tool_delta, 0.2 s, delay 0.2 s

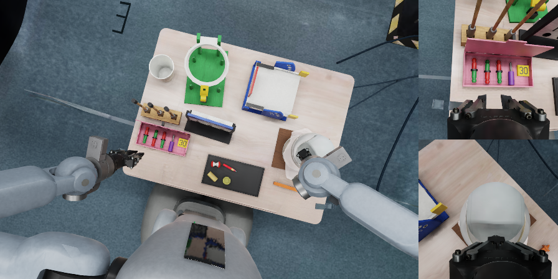R 326 979 -16, 21 97 14, 56 0 -83, 0. L -244 1011 -1, 31 93 19, 93 -26 -25, 26. Camera 1138, 0 100 5, 100 0 0

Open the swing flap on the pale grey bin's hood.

R506499511500500500500 L500500500500500500501
